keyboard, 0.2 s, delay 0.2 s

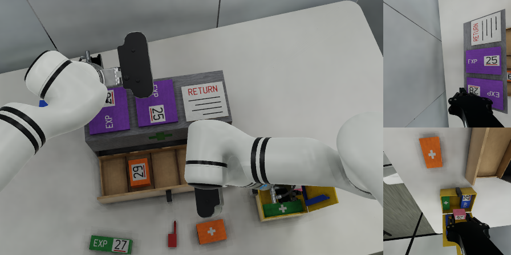R 199 819 177, 55 83 8, -13 -1 99, 39. L -174 741 365, -6 88 46, 13 47 -88, 0. Camera 900, 0 94 33, 100 0 0

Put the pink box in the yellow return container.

R> f1 s1 x5
